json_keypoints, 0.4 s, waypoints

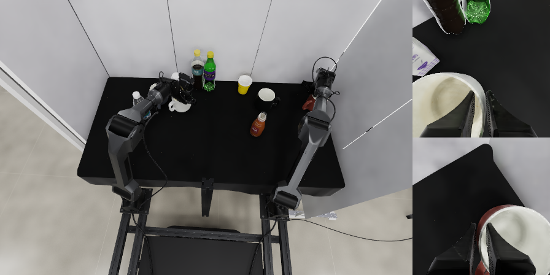R 537 -518 87, 36 -24 -90, -54 -84 0, 12. L 443 106 112, 39 -26 -88, -54 -84 0, 13. Camera -192 1 934, 47 1 -88, 5 -100 2
{"right": {"points": [493.1, -489.6, 194.9, 545.6, -504.9, 86.9, 527.9, -532.1, 87.0]}, "left": {"points": [396.2, 137.1, 217.9, 434.2, 92.1, 112.0, 452.4, 120.3, 111.9]}}

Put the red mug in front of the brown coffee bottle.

{"right": {"points": [491.1, -486.4, 219.3, 544.2, -509.5, 113.7, 533.2, -526.2, 113.7]}, "left": {"points": [395.2, 137.1, 217.4, 437.6, 98.5, 111.5, 448.3, 115.4, 111.5]}}
